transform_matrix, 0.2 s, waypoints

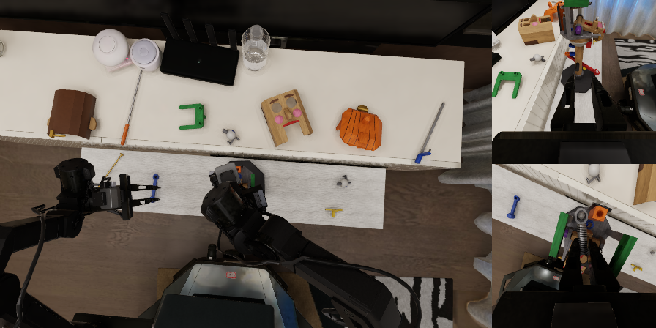R 360 -8 167, 43 21 -88, 39 -92 -4, 10. L 332 179 133, 17 -95 -26, -99 -17 -1, 22. Camera 384 -34 870, 5 1 -100, 8 -100 -1
right matrix: 0.817 0.388 0.428 0.360 0.325 -0.921 0.214 -0.008 0.477 -0.036 -0.878 0.167; gripper: 0.010
left matrix: 0.035 -0.985 0.168 0.332 -0.256 -0.171 -0.951 0.179 0.966 -0.010 -0.258 0.133; gripper: 0.022

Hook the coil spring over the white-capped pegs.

right matrix: 0.830 0.386 0.402 0.362 0.327 -0.922 0.209 -0.008 0.451 -0.042 -0.892 0.165; gripper: 0.000
left matrix: 0.027 -0.986 0.167 0.331 -0.268 -0.168 -0.949 0.179 0.963 -0.019 -0.269 0.132; gripper: 0.021
